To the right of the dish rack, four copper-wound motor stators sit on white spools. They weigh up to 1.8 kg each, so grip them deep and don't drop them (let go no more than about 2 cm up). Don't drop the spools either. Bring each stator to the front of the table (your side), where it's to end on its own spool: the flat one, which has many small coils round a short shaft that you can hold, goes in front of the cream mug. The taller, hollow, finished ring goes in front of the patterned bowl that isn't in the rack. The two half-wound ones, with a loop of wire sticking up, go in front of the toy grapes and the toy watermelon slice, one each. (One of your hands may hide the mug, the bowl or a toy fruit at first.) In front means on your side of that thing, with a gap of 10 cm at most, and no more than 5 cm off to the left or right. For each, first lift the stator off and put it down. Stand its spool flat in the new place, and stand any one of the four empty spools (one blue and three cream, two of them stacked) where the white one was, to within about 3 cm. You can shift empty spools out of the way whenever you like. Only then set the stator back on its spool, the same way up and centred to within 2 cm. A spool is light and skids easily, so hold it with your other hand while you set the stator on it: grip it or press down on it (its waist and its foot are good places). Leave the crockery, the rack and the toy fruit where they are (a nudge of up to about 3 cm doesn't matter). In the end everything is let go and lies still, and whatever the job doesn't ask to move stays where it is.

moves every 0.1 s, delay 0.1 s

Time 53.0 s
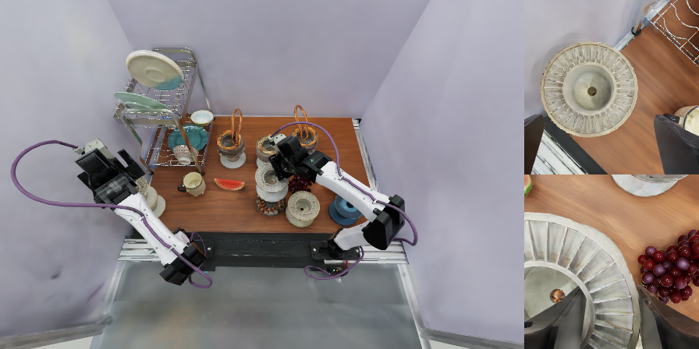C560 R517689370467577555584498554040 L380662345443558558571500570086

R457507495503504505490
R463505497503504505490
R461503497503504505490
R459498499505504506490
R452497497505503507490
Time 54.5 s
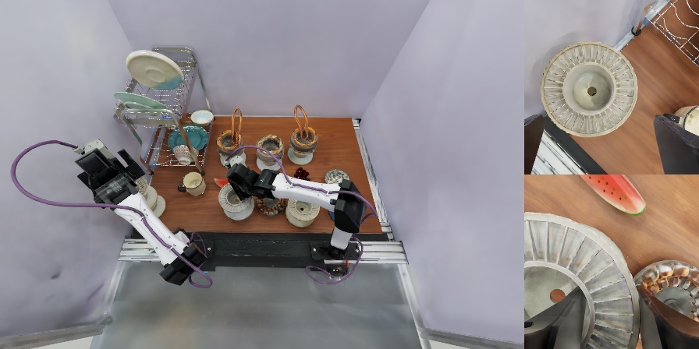C560 R479703355463577552578496562039 L380662345443558558571500570086

R457502498503503507490
R450502498504503508490
R459502497503503507490
R459504497503503507490
R457502499503503506490
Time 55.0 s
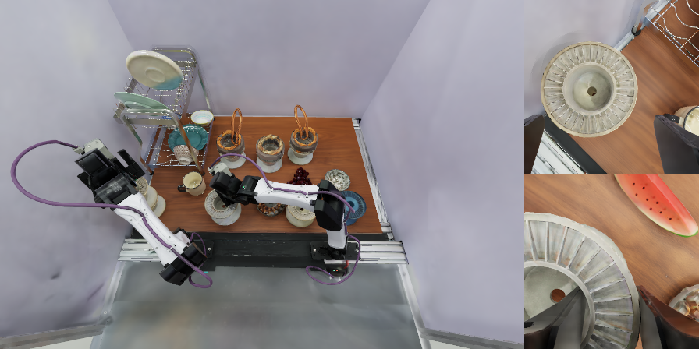C560 R465707351461577551576496565039 L380662345443558558571500570086

R450502501503503507490
R460502500503503506490
R464506499502503504490
R462505501501503503490
R453503504502503504490
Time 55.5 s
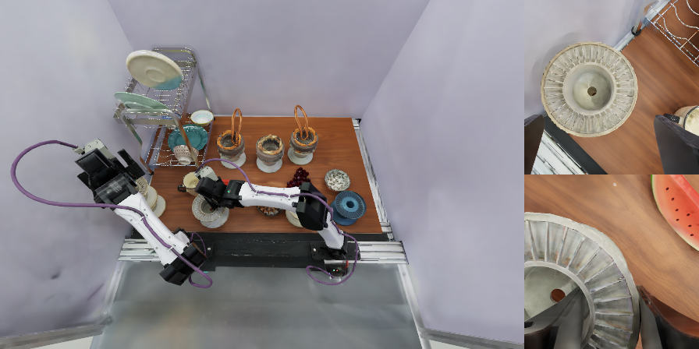C560 R451711349458575550575497567039 L380662345443558558571500570086

R463503503501503504490
R467508501501502502490
R470509501501501501490
R464506503
R472506502501501501490
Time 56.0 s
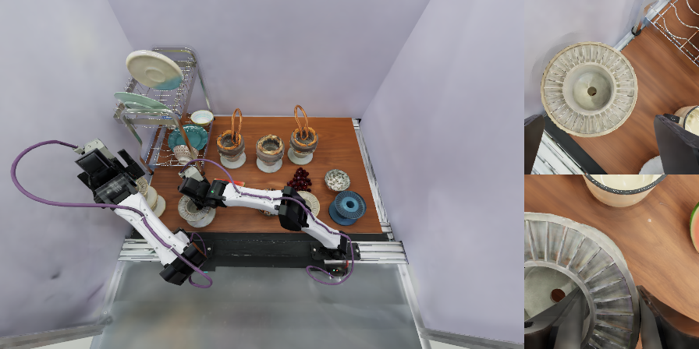C560 R436713351455574550574499568039 L380662345443558558571500570086

R479508500501499501490
R485508500501497501490
R486507501501497503490
R483504501502496505490
R483501501501497506490
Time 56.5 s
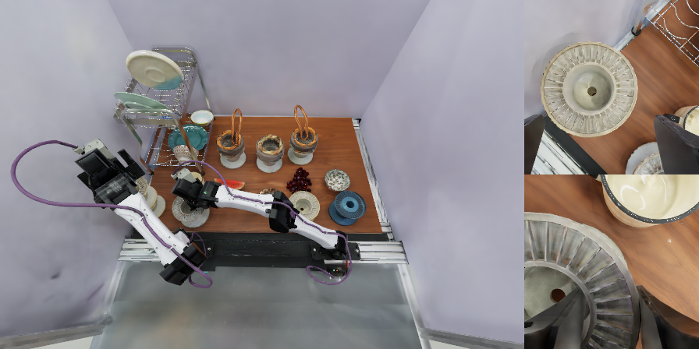C560 R429717351455574549572498570039 L380662345443558558571500570086

R483501502501498506490
R485503502501499505490
R487506502501499505490
R489506502501499504490
R489504502501500505490
